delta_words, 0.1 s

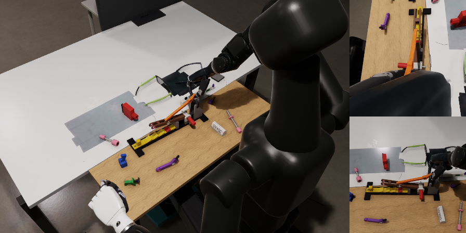R 75 913 942, -36 82 -45, -63 14 76, 9, tips -30 92 168, -32 128 174, -33 99 117, -52 101 114, -69 103 109. L -190 891 533, -13 49 86, -73 -64 25, 15, tips -7 92 172, -7 131 183, 6 98 122, 25 101 123, 44 103 122. Camera 1054, 0 74 68, 100 0 0

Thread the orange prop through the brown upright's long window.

R left 1 down 2 near 2 tipaway 0 close 9t500500500i500500500m500500500 L right 0 tipaway 0 close 15t500500500i500500500
